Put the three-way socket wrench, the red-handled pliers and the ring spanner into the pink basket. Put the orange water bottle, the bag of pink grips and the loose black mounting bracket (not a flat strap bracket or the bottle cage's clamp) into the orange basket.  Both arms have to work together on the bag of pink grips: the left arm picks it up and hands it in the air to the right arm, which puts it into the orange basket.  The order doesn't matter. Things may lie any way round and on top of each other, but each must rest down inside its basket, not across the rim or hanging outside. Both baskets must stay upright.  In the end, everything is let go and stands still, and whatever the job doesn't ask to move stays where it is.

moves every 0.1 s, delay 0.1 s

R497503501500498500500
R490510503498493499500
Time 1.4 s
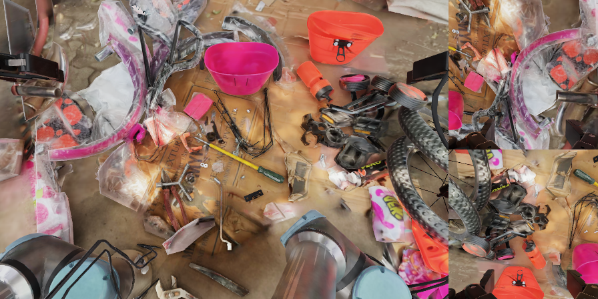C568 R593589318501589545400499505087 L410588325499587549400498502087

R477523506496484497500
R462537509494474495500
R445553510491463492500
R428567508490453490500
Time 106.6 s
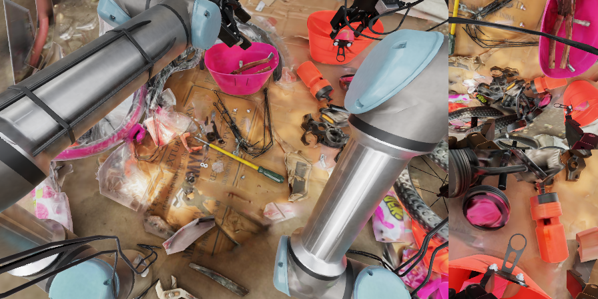C568 R595653405490599499405490472087 L515608371571571498503500600087

R476536428502483490500
R478532433501485491500
R482527442501488493500
R487520456501491495500
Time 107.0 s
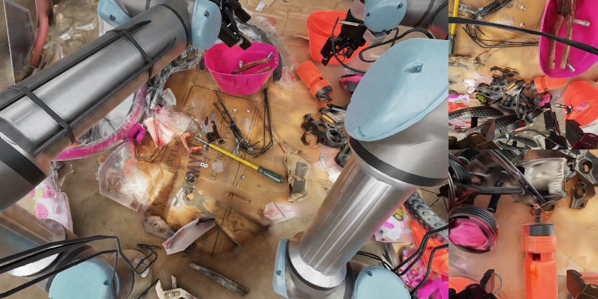C568 R589660389497600500408498460087 L515608371571571498503500600087

R492513471500494496500
R495508483500497498500
R498504492
R499502496
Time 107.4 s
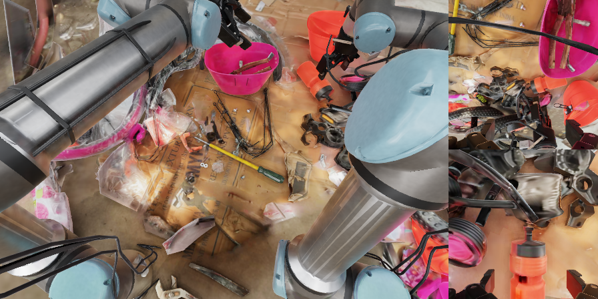C568 R588663384500600500410500457087 L515608371571571498503500600087

hold
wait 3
R501506500
R501512499
R502518498
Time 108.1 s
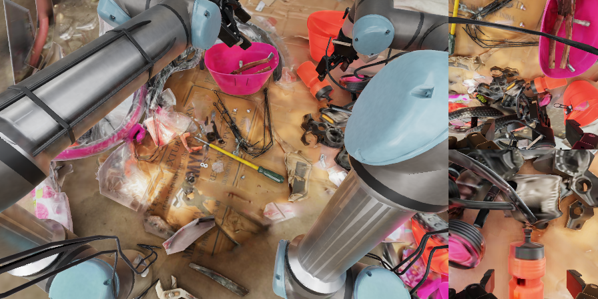C568 R588664383500600500410500457087 L515608371571571498503500600087

R502522497
R503525497
R503526496
R503525497
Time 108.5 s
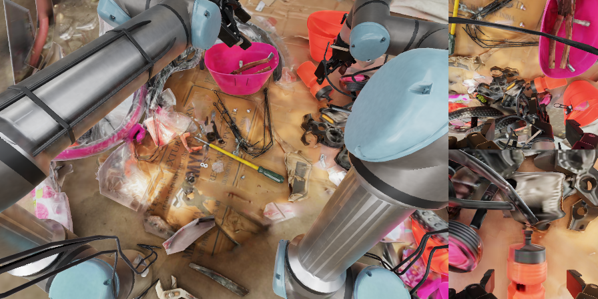C568 R588668383500600500410500456087 L515608371571571498503500600087

R503525497
R502525497
R502525497
R502526497
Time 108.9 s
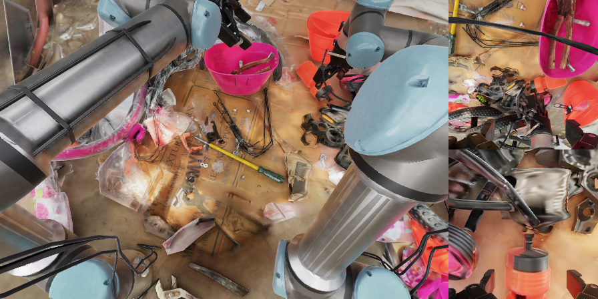C568 R588674382500600500410500456087 L515608371571571498503500600087

R502526498
R502527498
R502525498
R502523498
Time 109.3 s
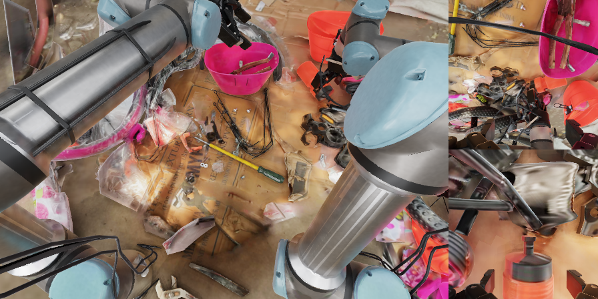C568 R588680382500600500410500456087 L515608371571571498503500600087

R502521499
R502517499
R502515499
R501511499500500500460
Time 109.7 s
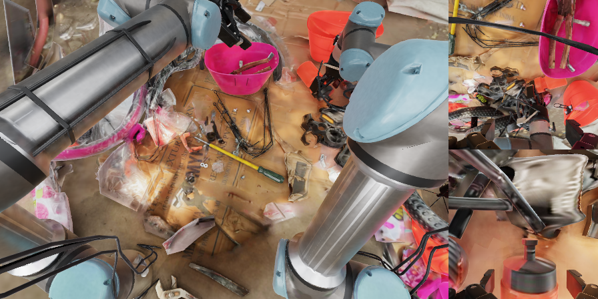C568 R589684382500600500410500456087 L515608371571571498503500600087

R501508499500500500460
R501506500500500500460
R501504500
R501503500500500500460
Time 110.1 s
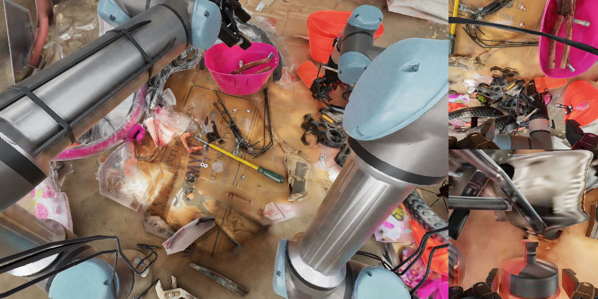C568 R589685382500600500410500456067 L515608371571571498503500600087

R501503500500500500460
R501503499499500500460
R501503499499500500460
R501493499
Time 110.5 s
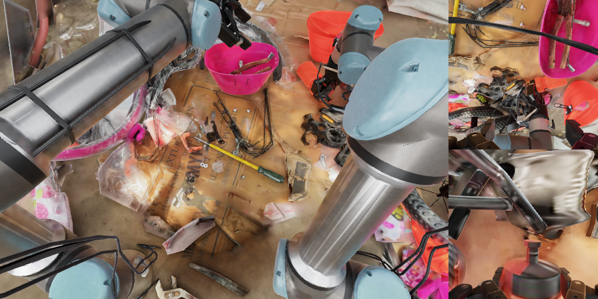C568 R589685381500600500410500456066 L515608371571571498503500600087

R501483499
R501464499
R501445501
R502429503500499500490
R503419505500498499490
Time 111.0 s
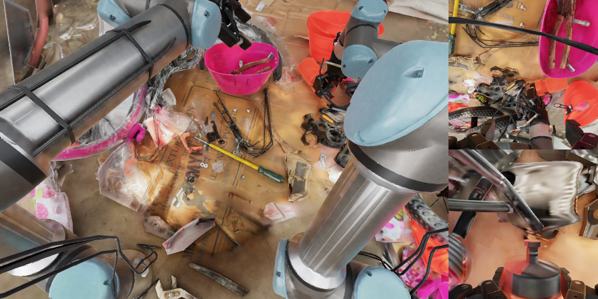C568 R589677381500600499410500456066 L515608371571571498503500600087

R508416514500492498490
R513415524500486496490
R517422530499482495490
R519429535499479494490
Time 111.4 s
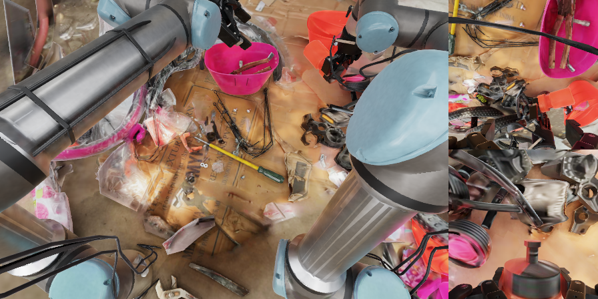C568 R591657385502600499414502450066 L515608371571571498503500600087

R515449527499484496490
R510468519499489497490
R505483511499494498490
R503492505500497499490
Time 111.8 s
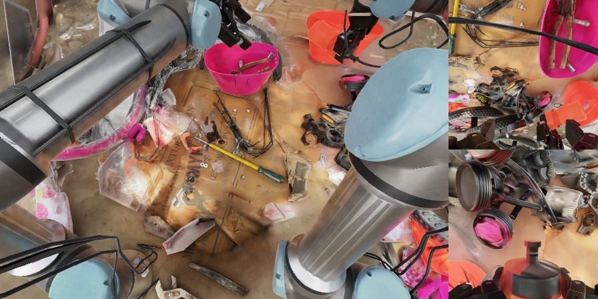C568 R594645391506600499421504439066 L515608371571571498503500600087

R501497503
hold
hold
hold
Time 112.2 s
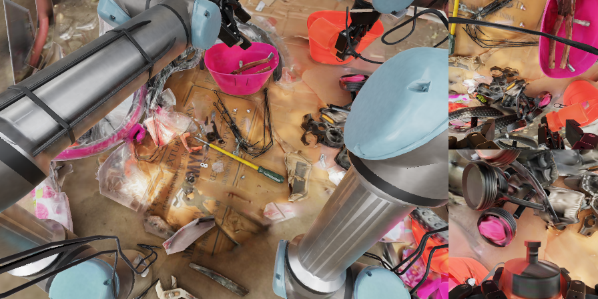C568 R595644392506600500422505438066 L515608371571571498503500600087

R502499505500498500490
R507496514500495499490
R514493529500489497490
R523489545500482496490
R530485560499476494490
R536483571499471492490
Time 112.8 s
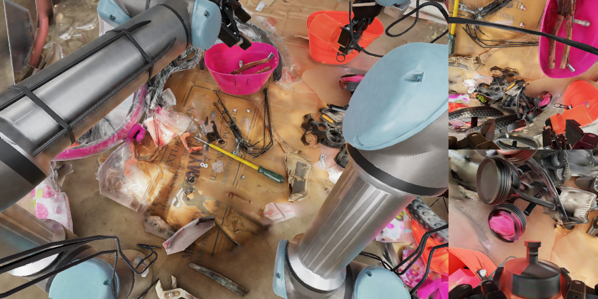C568 R600641402509600501431507428066 L515608371571571498503500600087

R540483577498467491490
R541484578498465490490
R540486574497464490490
R538489567497465490490
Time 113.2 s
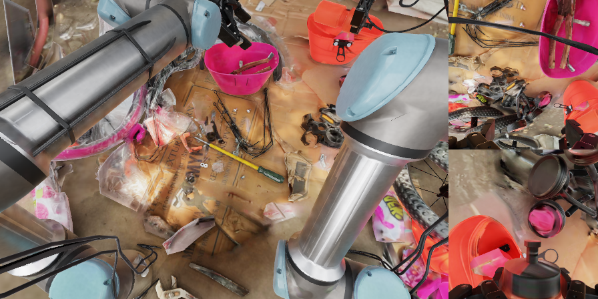C568 R609636421517599503455511411066 L515608371571571498503500600087

R533493558496469490490
R527495546497474492490
R520498533497481494490
R512500521498487496490
